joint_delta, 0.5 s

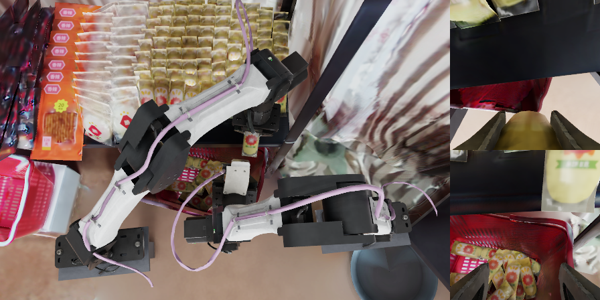R joints 87 122 60 -36 53 101, 146 -18 -4, 79 -13 -60, -16 -99 1, 54. L joints -57 138 122 -79 4 -42, 238 -68 61, -10 4 -99, -24 -97 -2, 34. Camera -25 25 840, 27 -3 -96, -10 -100 0

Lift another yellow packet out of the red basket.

R457595464735381364501 L497533585498435434499
